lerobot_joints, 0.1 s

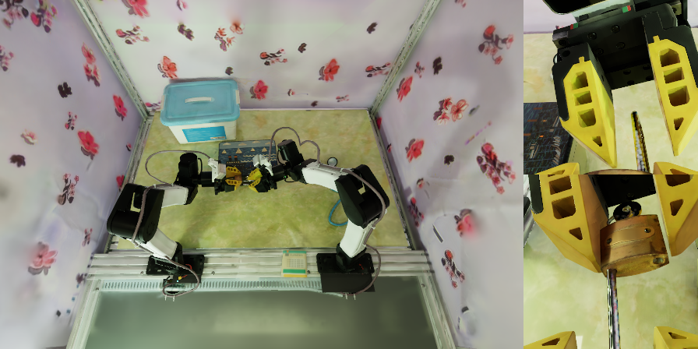R joints 32 102 58 -1 -60 -28, 268 33 135, -17 92 -34, 97 10 -21, 31. L joints -13 91 31 40 70 23, 277 77 154, 9 -99 -12, -99 -9 -6, 29. Camera -165 -3 950, 50 -1 -87, -1 -100 0
{"right_j1.pos": 31.6, "right_j2.pos": 102.4, "right_j3.pos": 58.0, "right_j4.pos": -0.7, "right_j5.pos": -60.5, "right_j6.pos": -28.2, "right_grip.pos": 33, "left_j1.pos": -13.2, "left_j2.pos": 90.6, "left_j3.pos": 30.6, "left_j4.pos": 40.1, "left_j5.pos": 70.3, "left_j6.pos": 22.6, "left_grip.pos": 31}

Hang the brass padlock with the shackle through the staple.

{"right_j1.pos": 31.6, "right_j2.pos": 102.4, "right_j3.pos": 58.1, "right_j4.pos": -0.6, "right_j5.pos": -60.4, "right_j6.pos": -28.2, "right_grip.pos": 28, "left_j1.pos": -13.2, "left_j2.pos": 90.6, "left_j3.pos": 30.6, "left_j4.pos": 40.1, "left_j5.pos": 70.3, "left_j6.pos": 22.6, "left_grip.pos": 21}
